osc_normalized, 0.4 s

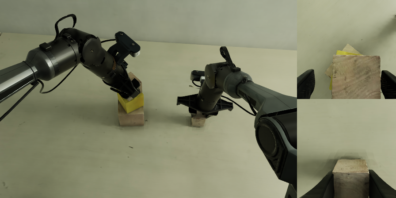R 386 -166 41, 6 5 -100, 0 -100 -5, 39. L 380 61 180, 31 -29 -91, -68 -74 0, 82. Camera -11 -45 702, 55 6 -83, 11 -99 0

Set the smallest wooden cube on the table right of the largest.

[0.000, 0.000, -0.005, 0.000, 0.000, 0.000, 1.00, 0.006, -0.005, -0.023, 0.000, 0.000, 0.000, -0.65]
